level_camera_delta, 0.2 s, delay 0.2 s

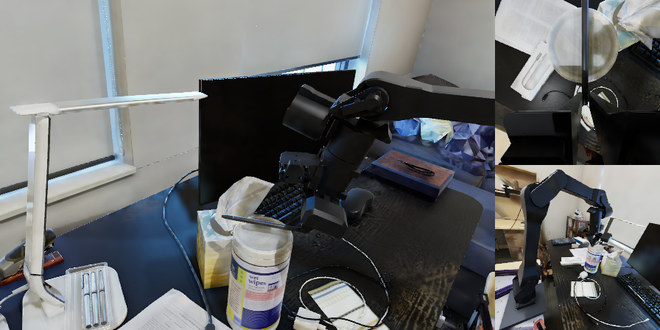R 129 351 485, -25 97 5, 18 0 98, 7. Camera 591, 4 45 89, 100 -8 0

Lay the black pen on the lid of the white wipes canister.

R498508500500500500493
